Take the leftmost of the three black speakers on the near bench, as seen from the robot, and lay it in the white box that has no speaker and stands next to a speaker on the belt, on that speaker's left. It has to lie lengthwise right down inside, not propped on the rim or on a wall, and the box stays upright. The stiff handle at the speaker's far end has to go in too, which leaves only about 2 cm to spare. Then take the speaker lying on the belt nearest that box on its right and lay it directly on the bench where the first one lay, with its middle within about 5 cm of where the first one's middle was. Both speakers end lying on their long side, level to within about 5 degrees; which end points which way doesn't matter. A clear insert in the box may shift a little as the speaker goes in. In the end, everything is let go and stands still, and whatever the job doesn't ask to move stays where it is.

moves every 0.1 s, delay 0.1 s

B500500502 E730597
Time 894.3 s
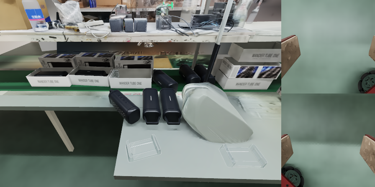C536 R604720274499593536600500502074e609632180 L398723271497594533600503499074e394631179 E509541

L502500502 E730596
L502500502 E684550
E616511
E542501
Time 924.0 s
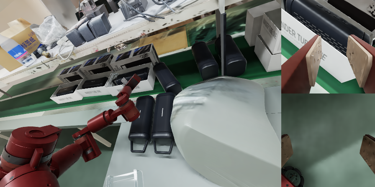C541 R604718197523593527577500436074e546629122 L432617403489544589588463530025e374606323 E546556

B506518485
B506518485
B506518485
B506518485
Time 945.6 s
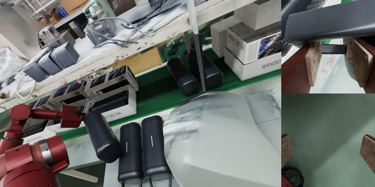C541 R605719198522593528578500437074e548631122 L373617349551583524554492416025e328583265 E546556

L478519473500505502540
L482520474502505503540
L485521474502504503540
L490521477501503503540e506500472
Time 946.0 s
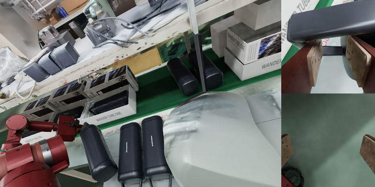C541 R605719198522593528578500437074e548631122 L365625338550584523548496412024e331587254 E546556

L493521479502504503540e505496474
L494520483502502502540
L495519487501502502540
L497517493501503502540
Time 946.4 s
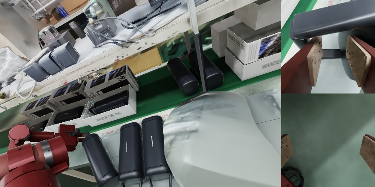C541 R605719198522593528578500437074e548631122 L362633331547585524548498412024e334588245 E546556

L498515496501503501540e500494493
L499513498501503501540e498492494
L499513498501502501540
L499513499502502501540
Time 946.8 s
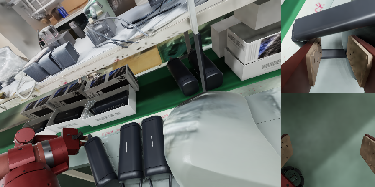C541 R605719198522593528578500437074e548631122 L362639330547585523548498412026e334588243 E546556

L499512500501503501540
L500500500500500500540 B500500500
L500500500500500500540
L498503497498500500540
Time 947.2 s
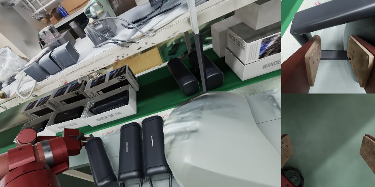C541 R605719198522593528578500437074e548631122 L362640330547585523548497412027e335588243 E546556

L499498499500501501540
L499499499501501501540
L500500499501501500540
L500501500500501500540
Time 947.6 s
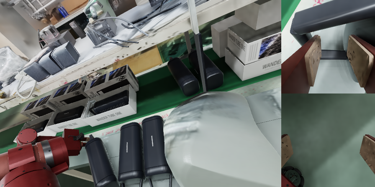C541 R605719198522593528578500437074e548631122 L362640330547585523548497412026e335588243 E546556

L499500500500501501540
L500500500501501501540
L500501500501501500540
L499500500500501500540
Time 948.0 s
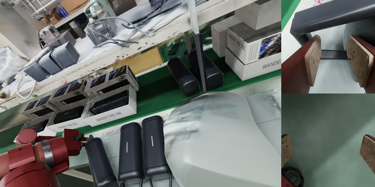C541 R605719198522593528578500437074e548631122 L362640330547585523548497413026e335588243 E546556

L500500500500501500540
L500501500500501500540
L500500499500500500540
L499500499501500498540
L498501499502500496540
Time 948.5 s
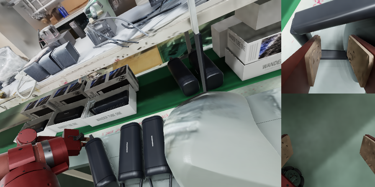C541 R605719198522593528578500437074e548631122 L362640330548584523547497412026e335588242 E546556

L497500498504500493540
L496500497506500491540e503498490
L495501497506500490540e501495490
L495501497505500490540
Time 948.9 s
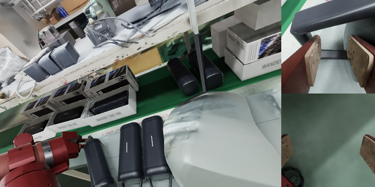C541 R605719198522593528578500437074e548631122 L361640329559575529546499411026e337590239 E546556

L496500498505499490540
L496500498505499491540
L497501498503500493540e496490497
L498500499502500495540e492483498
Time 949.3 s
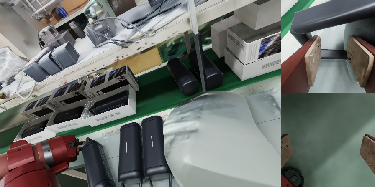C541 R605719198522593528578500437074e548631122 L359641328568565535546500411027e338591238 E546556

L498500499501499497540
L500500500500499499540
L500500500499499500540
L500500500499500500540
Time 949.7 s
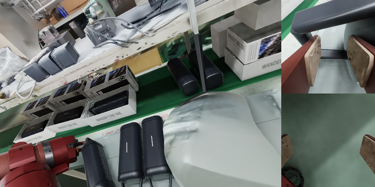C541 R605719198522593528578500437074e548631122 L358641327569564535546500411027e337588237 E546556

L500500500500500499540
L500500500500499499540
L500500500499500500540
L500500500499500500540
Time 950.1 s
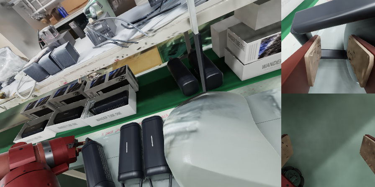C541 R605719198522593528578500437074e548631122 L358641327569563535546499411027e337588237 E546556

L500500500500499500540
L500500500500499500496
hold
hold
hold
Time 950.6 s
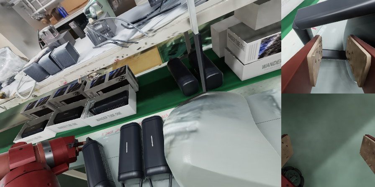C541 R605719198522593528578500437074e548631122 L359641327569563535547498412024e337588237 E546556

hold
hold
L499500500
L498499499
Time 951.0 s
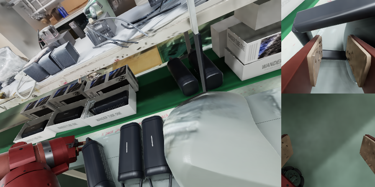C541 R605719198522593528578500437074e548631122 L359640327569563535547499411024e337587237 E546556

L496497498500500500493e492483499
L495495498500500500493e489477499
L492493496
L490491495
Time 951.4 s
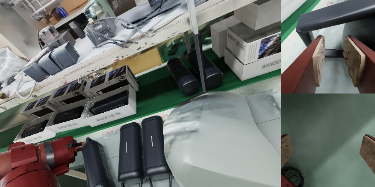C541 R605719198522593528578500437074e548631122 L357638326569563536547499412019e334581236 E546556

L487489494
L486487493e490473499
L484483492500500499519e489468499
L482480491501500498519
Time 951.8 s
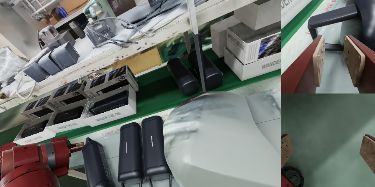C541 R605719198522593528578500437074e548631122 L350633323569563536547499412032e332574235 E546556

L483478491502500497527
L483478492501500497522e493476502
L486481494501500497519e492473504
L489484495501500497515
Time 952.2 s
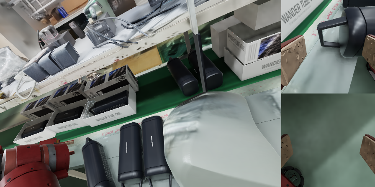C541 R605719198522593528578500437074e548631122 L343623320572559537546499411070e330566235 E546556

L492490496
L496493498501500499500e496483503
L498497499e496484503
hold
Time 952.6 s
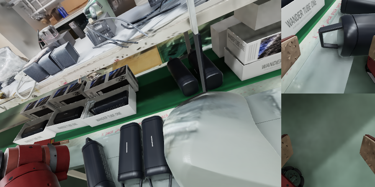C541 R605719198522593528578500437074e548631122 L342620318574556537546499411074e328560236 E546556

hold
hold
hold
hold
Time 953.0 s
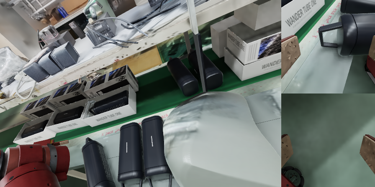C541 R605719198522593528578500437074e548631122 L342620318574556537546499411074e328559236 E546556

hold
hold
hold
hold
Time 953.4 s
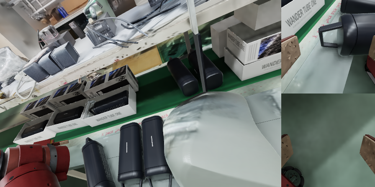C541 R605719198522593528578500437074e548631122 L342620318574556537546499411074e328559236 E546556

hold
hold
hold
hold
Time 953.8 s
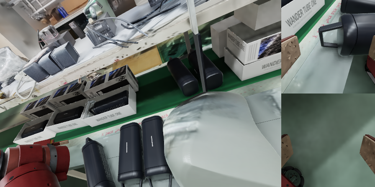C541 R605719198522593528578500437074e548631122 L342620318574556537546499411074e328559236 E546556

done
